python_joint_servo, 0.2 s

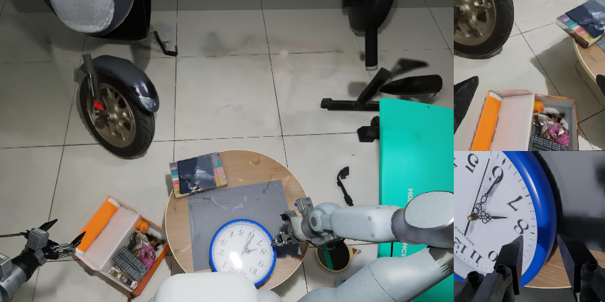R joints -99 -51 22 128 139 -19 -6, 249 -213 82, -7 37 -93, 16 -91 -37, 33. L joints 135 -52 -111 -123 -52 33 52, 300 439 266, 75 -34 -58, -40 -92 1, 101. Camera 67 -29 1213, 44 -2 -90, -4 -100 0
right.servo_j([-1.721, -0.883, 0.384, 2.242, 2.425, -0.336, -0.112])
right.gripper.move(0.033)
left.servo_j([2.349, -0.900, -1.933, -2.147, -0.910, 0.584, 0.907])
left.gripper.move(0.101)

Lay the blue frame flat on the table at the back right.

right.servo_j([-1.759, -0.878, 0.400, 2.237, 2.420, -0.310, -0.097])
right.gripper.move(0.032)
